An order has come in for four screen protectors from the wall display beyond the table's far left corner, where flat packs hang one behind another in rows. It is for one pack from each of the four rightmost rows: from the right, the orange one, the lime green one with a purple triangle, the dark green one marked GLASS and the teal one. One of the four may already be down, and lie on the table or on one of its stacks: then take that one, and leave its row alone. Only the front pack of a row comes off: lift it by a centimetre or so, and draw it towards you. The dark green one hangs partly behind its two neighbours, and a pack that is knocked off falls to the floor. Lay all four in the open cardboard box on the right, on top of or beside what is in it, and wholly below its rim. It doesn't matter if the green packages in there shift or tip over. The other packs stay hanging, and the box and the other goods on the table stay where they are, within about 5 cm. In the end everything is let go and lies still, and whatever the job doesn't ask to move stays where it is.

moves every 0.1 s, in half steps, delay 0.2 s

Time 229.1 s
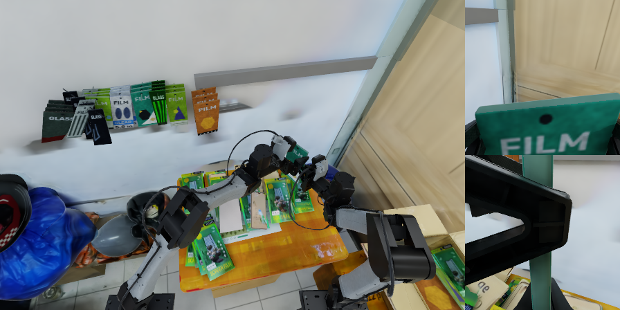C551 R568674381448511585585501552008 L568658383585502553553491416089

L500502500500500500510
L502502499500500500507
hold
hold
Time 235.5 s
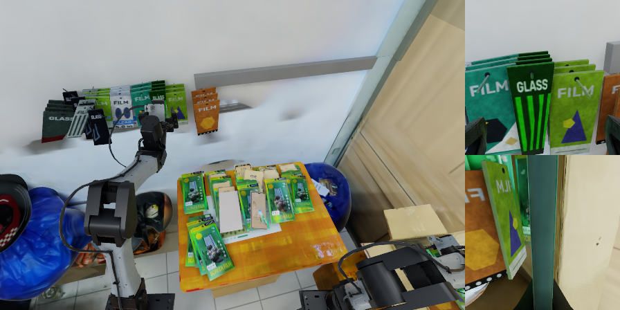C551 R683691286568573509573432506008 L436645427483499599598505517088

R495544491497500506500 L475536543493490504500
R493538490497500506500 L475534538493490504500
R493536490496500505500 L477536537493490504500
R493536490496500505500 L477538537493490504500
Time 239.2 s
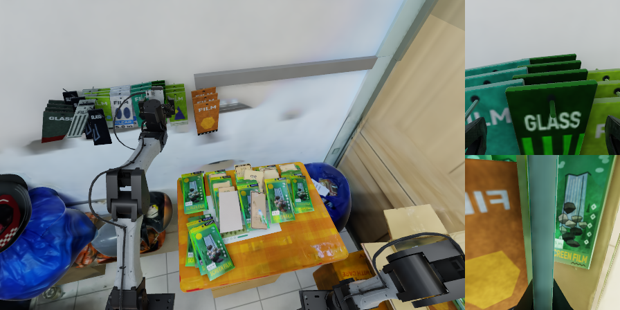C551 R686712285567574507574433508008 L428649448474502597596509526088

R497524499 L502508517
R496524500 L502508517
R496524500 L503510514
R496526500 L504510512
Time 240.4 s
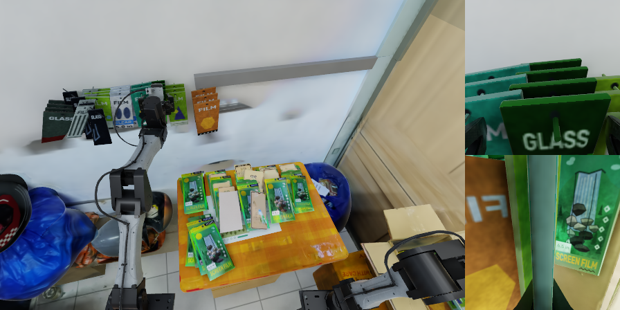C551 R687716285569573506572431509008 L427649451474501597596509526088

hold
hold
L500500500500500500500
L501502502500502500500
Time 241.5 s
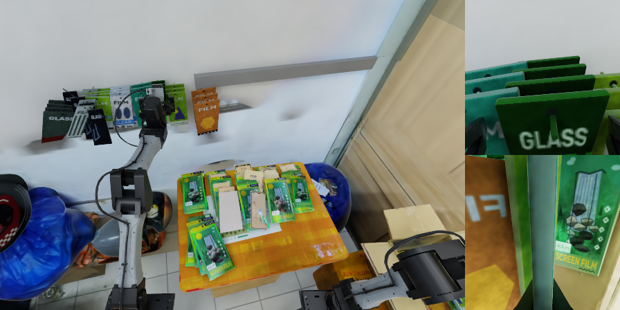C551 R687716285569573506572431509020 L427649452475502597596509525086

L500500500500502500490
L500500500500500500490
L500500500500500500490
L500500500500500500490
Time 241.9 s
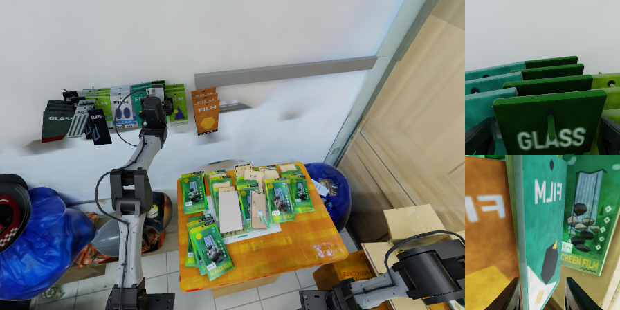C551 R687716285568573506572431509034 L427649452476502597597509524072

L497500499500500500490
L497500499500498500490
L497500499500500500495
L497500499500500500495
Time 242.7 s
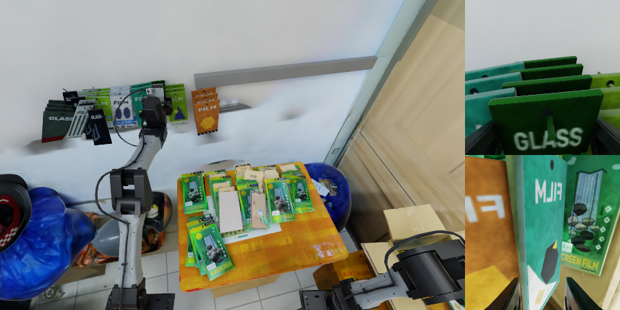C551 R686717284568573505573432509034 L427649452476502597597509524066

R474440498 L501476486
R474434498 L504476478
R474434498502500495512 L510478459
R477436499502500495512 L512478442499502498500
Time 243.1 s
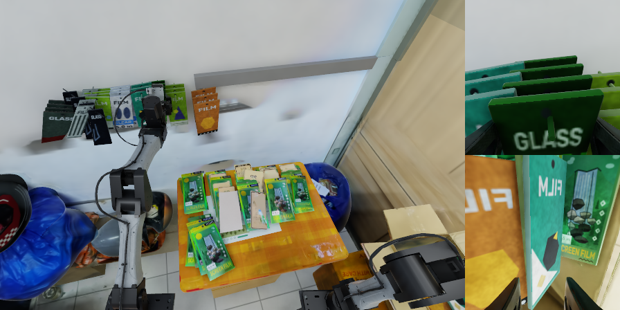C551 R681710284567574505574433509034 L427649452476501597597509524066

R479436500500500496506 L517488430497504499500
R482432500 L521484425
R488424504502500492500 L519478422502504499500
R494414506504500486500 L525454419506506499500
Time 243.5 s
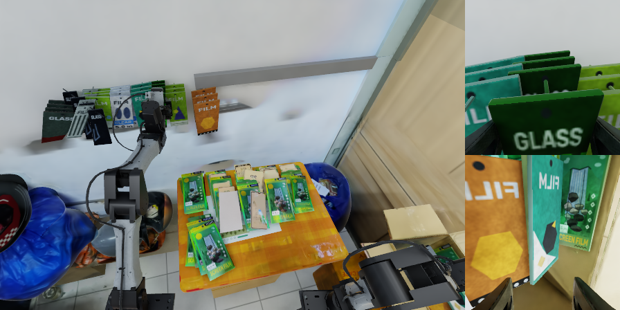C551 R674703282564576505576435510046 L429653443478505598597509521066

R492416511507500487500 L532430415511508499500
R487420514510500488500 L537424417512510498500
R483424518511500487500 L551432421512514498500
R478426527516498487500 L561446424510516497500
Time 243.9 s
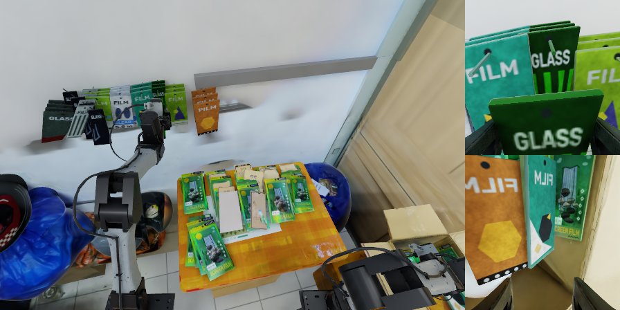C551 R670694282566575505575434508046 L429653432479506597597510521066

R474432536520494487500 L571456428510518497500
R473438544523494488500 L573458429509520495500
R468446551528492489500 L575456433509522495500
R464454556529490491500 L577454436511522494500
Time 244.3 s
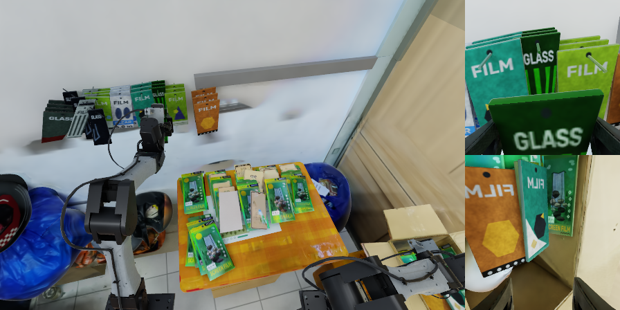C551 R665687284569572510572431504046 L435653423485506599598509515066

R460464557533490494500 L582454441511522494500
R457476559535488497500 L583460444510524493500
R452492559535488502500 L585464448508524494500
R451498560534486504500 L585464450508524494500
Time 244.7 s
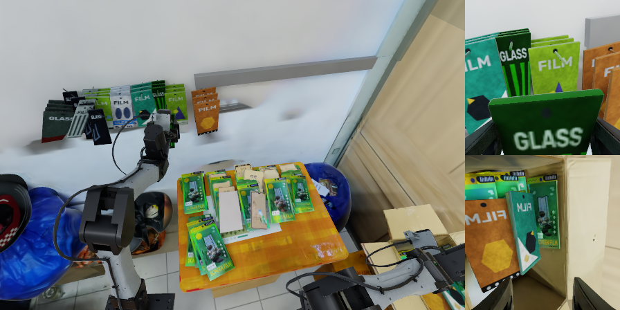C551 R660680291573565522567426497046 L445652416494506600599509506066

R451500560535484506500 L586464454509524491500
R450498559535484506500 L587462456509524491500
R450498559534482509500 L586464457509524491500
R451496560534482509500 L586464457509524491500
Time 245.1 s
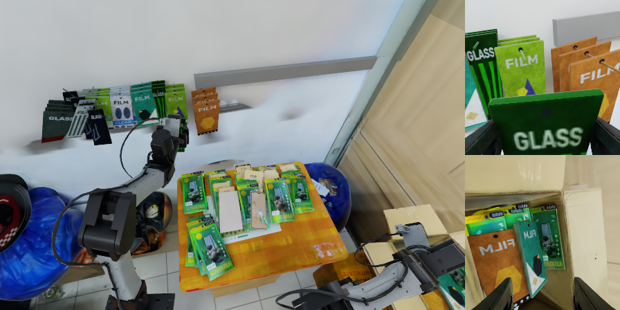C551 R654679299571561536568427489046 L456653412504506600600508496066

R449494561534482509500 L586464457509524491500
R448496560534480509500 L586464457507524492500
R449494557532480510500 L586466457506524490500
R448494555532478513500 L584466457506524490500
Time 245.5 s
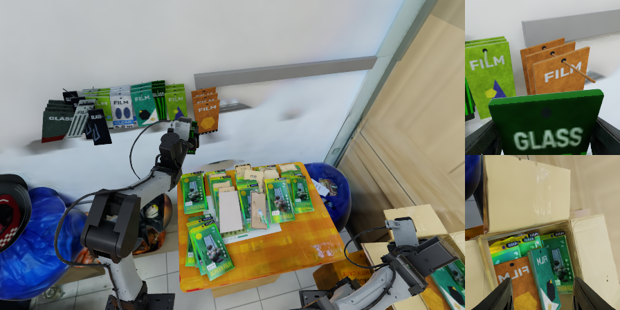C551 R646678307566555551570430484046 L468654409514506599599506486066

R446494556532478513500 L584468457506524490500
R446492556532476513500 L584468457506524490500
R443492555529476516500 L584472457506524490500
R442494553527476517500 L584474457504524491500
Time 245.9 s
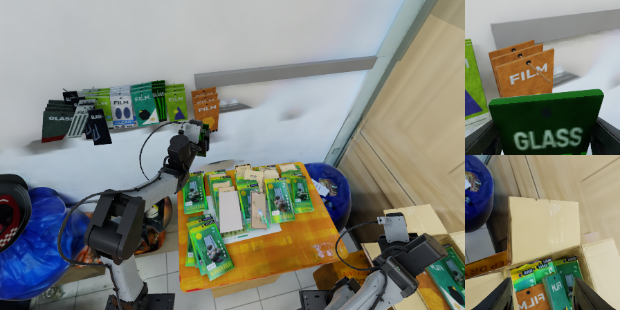C551 R640677315558549565574436482046 L480653406524505597597505476066

R441492552527474517500 L585480459504524491500
R442494549527474517500 L584482462502524492500
R440494548526474518500 L585486464502524492500
R437494547524472519500 L586490465501524493500
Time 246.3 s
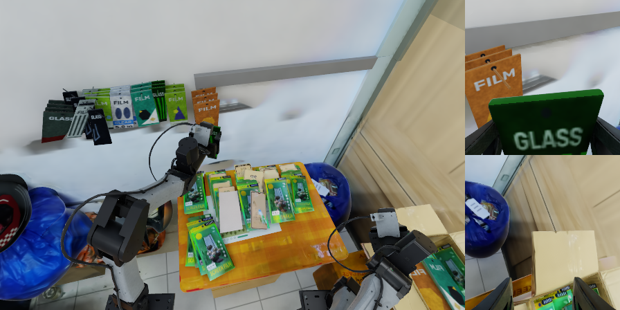C551 R632676323548543577580443483046 L491652402534504594594503466066

R439494546522472520500 L588492469500524491500
R438494545520472521500 L589488471502524490500
R437496543518472522500 L589482471502524490500
R437498543517470523500 L589480471502524490500
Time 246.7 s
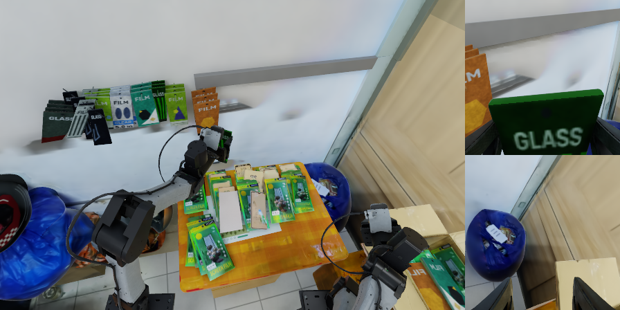C551 R624675330534537587586450487046 L502655399543505590590501457066

R437500543515470524500 L589480471502524492500
R436506541511470526500 L588482469502524492500
R435506539509470525500 L588486469500524491500
R435504539509470525500 L589486466500524491500
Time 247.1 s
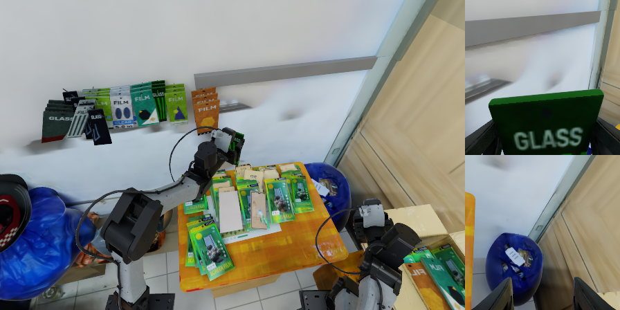C551 R616673337519530593591458495046 L513655396552504585585500448066

R434504538509470525500 L589486466500524491500
R435506535507470526500 L589486466498522492500
R435508535504470525500 L587488467498522492500
R435506535504470525500 L586488465498522492500
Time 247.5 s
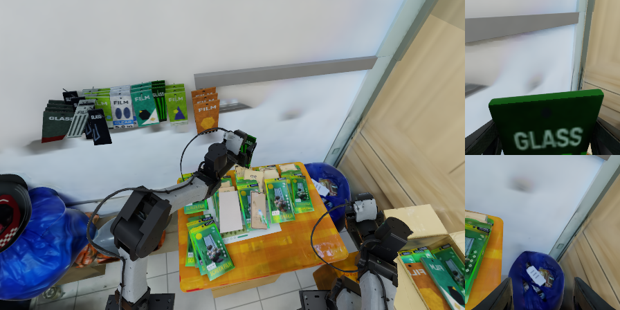C551 R607672344503525597594466506046 L525655393560504580580498440066

R434508533502470526500 L586488465499522494500
R434508533502470524500 L586490465499522494500
R434506533502470524500 L588490465499522494500
R436506532500470525500 L587490463496522493500
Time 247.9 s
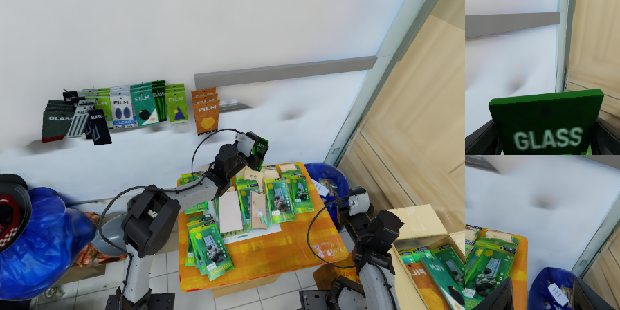C551 R599671350487520597595475518046 L536656390567503574574497433066

R436506532500470525500 L587490463496522493500
R436502534499470523500 L584488462496522493500
R436498534499470523500 L584488462498522492500
R438490537501470522500 L586490461496522493500
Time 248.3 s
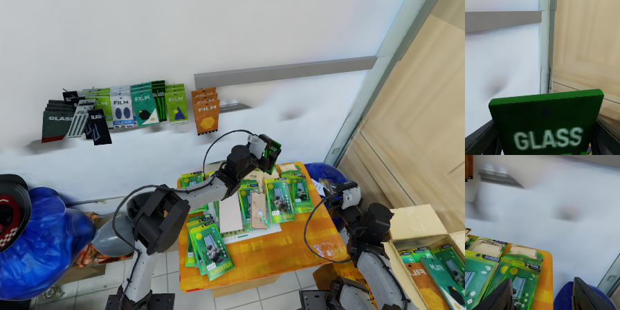C551 R590673356472518595594485530046 L548657388573504568568495427066

R454478529504478516500 L564490466497516495500
R458478527503480514500 L559490466497516495500
R460476528505482513500 L555486471499514494500
R460476531505480513500 L556484470499516494500
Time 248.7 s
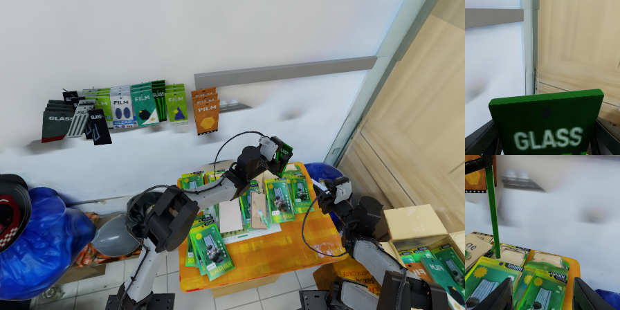C551 R584675360462516591592494540046 L557658385578504563563494422066

R468478521503484510500 L546488471497514495500
R472480520502486508500 L543488470497512495500
R474478519504488507500 L540486472497510495500
R474478519506488506500 L540486472498510496500
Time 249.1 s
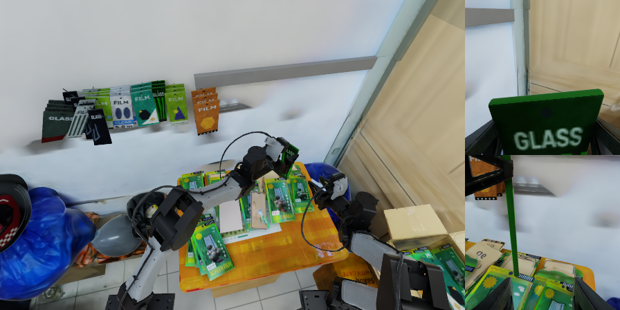C551 R581675364456514589589499545046 L562658384580503559559493420066

R475480518506488506500 L540488472498510496500
R475480518506488506500 L538488473500510496500
R475480518504488507500 L538488473499510494500
R474480519503488505500 L537490471497510495500
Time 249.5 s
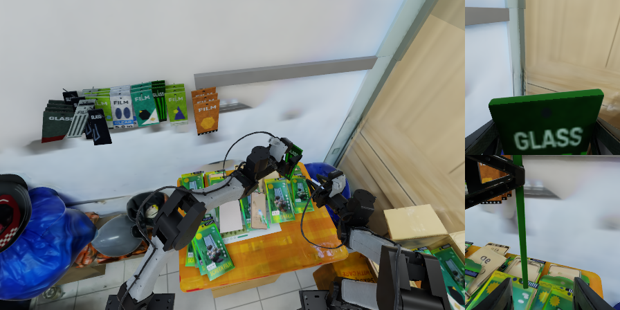C551 R579675366453512588588501547046 L565658383582503558558493419066

R478478514505490504500 L531488472497510495500
R481478510505492502500 L525486475498508496500
R483480507505492502500 L522484477498508496500
R486480508505492502500 L520484478498506496500
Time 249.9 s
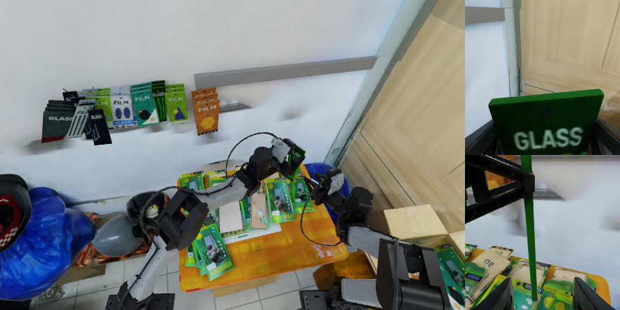C551 R578675367451512587587503549046 L567659383583503556556493418066

R486480508505492502500 L520486478500506496500
R486480508504494500500 L520488478500506496500
R487484505504494500500 L516488480500506496500
R492492502 L510490488
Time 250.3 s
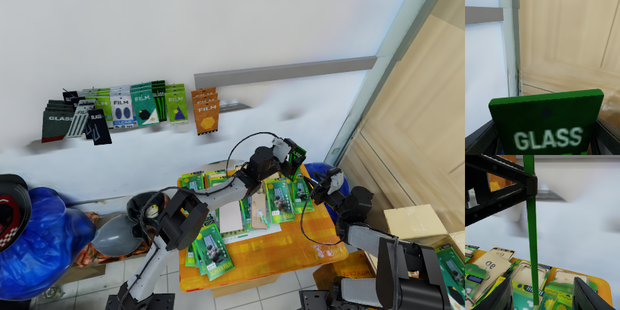C551 R577673368450510586586503550046 L569658381583503555555492417066

L503494496
L498494501
L498494501
hold
